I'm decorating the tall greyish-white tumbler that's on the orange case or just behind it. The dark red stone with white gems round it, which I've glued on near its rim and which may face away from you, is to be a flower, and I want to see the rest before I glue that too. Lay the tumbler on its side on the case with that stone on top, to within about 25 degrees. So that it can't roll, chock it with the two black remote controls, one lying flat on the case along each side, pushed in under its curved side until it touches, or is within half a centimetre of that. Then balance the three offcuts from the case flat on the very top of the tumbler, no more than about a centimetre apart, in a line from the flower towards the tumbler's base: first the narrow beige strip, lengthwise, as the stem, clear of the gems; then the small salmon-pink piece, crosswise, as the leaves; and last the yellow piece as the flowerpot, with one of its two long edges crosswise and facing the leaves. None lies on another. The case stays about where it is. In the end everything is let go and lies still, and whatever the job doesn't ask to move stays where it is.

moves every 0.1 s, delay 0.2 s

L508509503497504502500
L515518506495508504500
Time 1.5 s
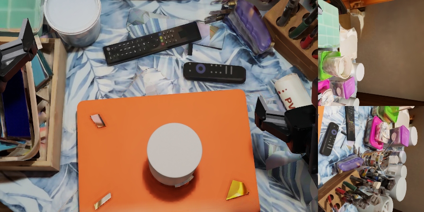C576 R554696314485561578598499520106e574688200 L438662334507526596600501492107e432693219

L521526508493511506490
L523528509492512506490
L519523507493510505492e474492509
L519523507493510505491e473490511
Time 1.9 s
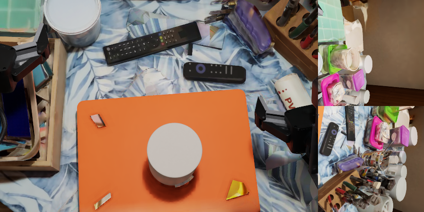C576 R554696314485561578598499520106e574688200 L445671336518535592597506478100e425691221

L519526509493511506493
L518522508494509505495
L518523507494510505492
L522526507493512506493
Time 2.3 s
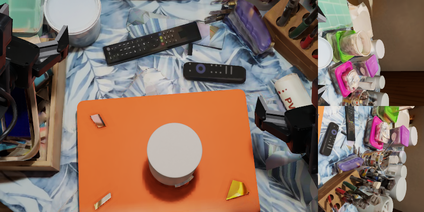C576 R554696314485561578598499520106e574688200 L453680339527545585593510465091e416688227

L517523507493509505495
L518523507494509505492
L520527508493511506494
L517524507493510506495
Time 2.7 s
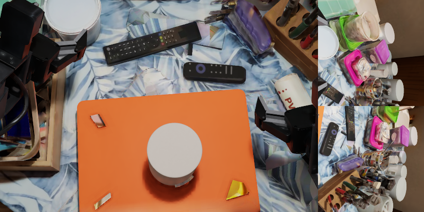C576 R554696314485561578598499520106e574688200 L460689342535554576586513451083e411684233

L517522507494510506492
L520526508493511506493
L517524507494509505495
L516523507494510505493e495485525
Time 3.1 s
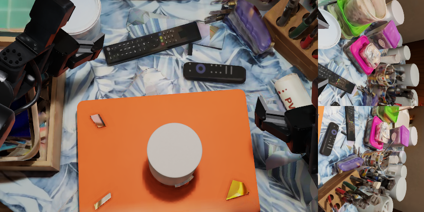C576 R554696314485561578598499520106e574688200 L468700344542565564576513437074e408680242

L518527507493511506494e497483529
L514523507494509506500
L516523507494510506500
L519527508493511506500
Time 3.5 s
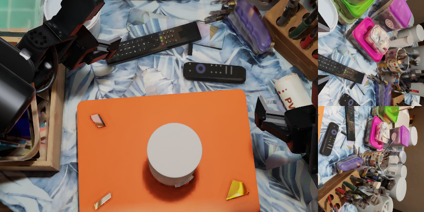C576 R554696314485561578598499520106e574688200 L475709346545573552566512426067e408674252

L516524507494509505500
L515524507494510506500
L517527507493511507500
L515524506494509506500
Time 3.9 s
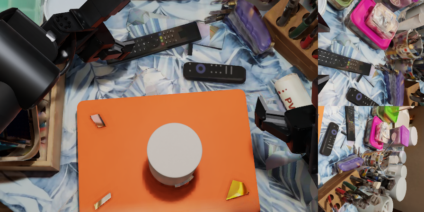C576 R554696314485561578598499520106e574688200 L482719349546580538554509416067e412670262

L512522506494508505500
L510522506495508505500
L510520505496508504500
L508517503496506503500
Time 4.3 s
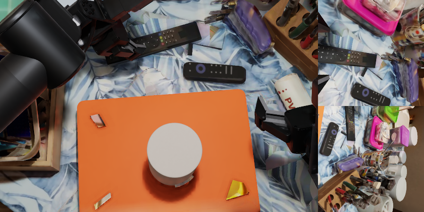C576 R554696314485561578598499520106e574688200 L488729351544586525542505409067e419666270

L503510503497503503500
L503508502498503502500
L503508502498503502500
L503509501498503502500
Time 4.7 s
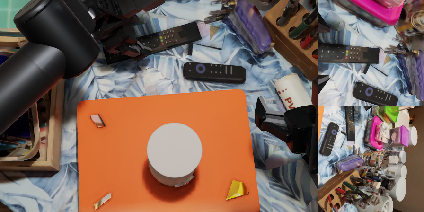C576 R554696314485561578598499520106e574688200 L490734352543588518535502406067e425664274

L503507501499503502500
L502507501499502502500
L502507501498502501500
L502507501498503501500
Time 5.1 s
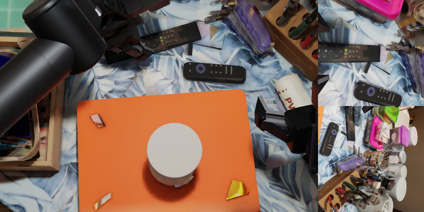C576 R554696314485561578598499520106e574688200 L491737352541590515532501405067e428663276

L500505502
L500502501
hold
hold
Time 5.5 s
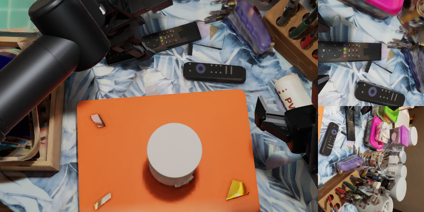C576 R554696314485561578598499520106e574688200 L492739352541590512529499404067e431662277

hold
L501507501500499501500
L502513503
L502513501
L501512500
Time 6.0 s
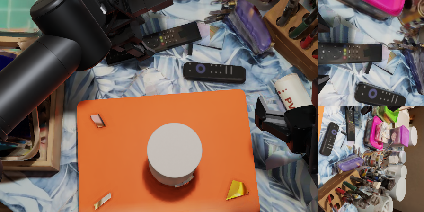C576 R554696314485561578598499520106e574688200 L493741353540591513530500405067e432663277

L502510501
L503509500
L501506500
L501506500
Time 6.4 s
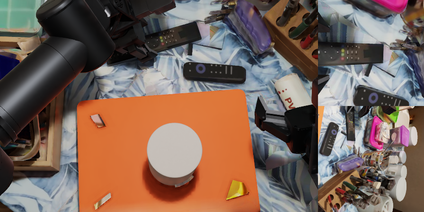C576 R554696314485561578598499520106e574688200 L493744354540591513530500405067e436663277

L502507501
L503508500
L502507500
L501504499500499500460
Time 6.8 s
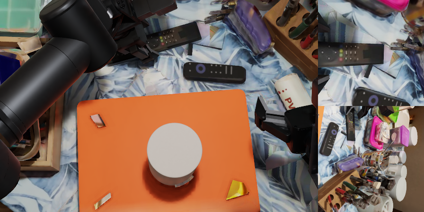C576 R554696314485561578598499520106e574688200 L494747354540591513530500405067e438663277

L500502499500499500460
L500501499500500499470
L500500500500500499483
L499500500500500500483
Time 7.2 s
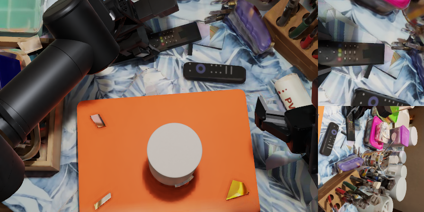C576 R554696314485561578598499520106e574688200 L495748354540591513530500405044e439664277

L499500500500499500483
hold
Le499496503
Le499496503
